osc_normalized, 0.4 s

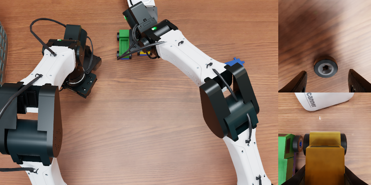R 504 11 55, 50 4 -87, 0 -100 -4, 31. L 350 211 29, -2 0 -100, -47 -88 1, 43. Camera 24 60 916, 33 -3 -94, -4 -100 2

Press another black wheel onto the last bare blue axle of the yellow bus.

[0.011, 0.008, -0.058, -0.006, 0.009, 0.001, 1.00, 0.000, 0.000, 0.000, 0.000, 0.000, 0.000, 0.10]
